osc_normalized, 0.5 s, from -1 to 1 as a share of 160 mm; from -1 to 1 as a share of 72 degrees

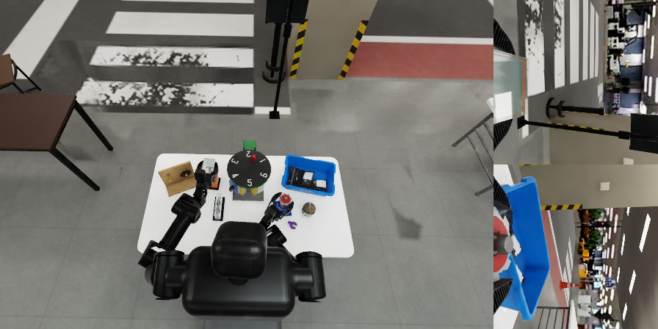R 468 -243 142, 78 -63 0, -63 -78 -1, 72. L 624 191 237, 97 -10 -20, -10 -99 1, 62. Camera -106 -16 1473, 51 0 -86, 2 -100 1

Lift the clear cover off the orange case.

[0.002, 0.000, 0.000, 0.000, 0.000, 0.000, -0.27, -0.212, 0.055, 0.271, 0.000, -0.003, 0.011, -0.16]
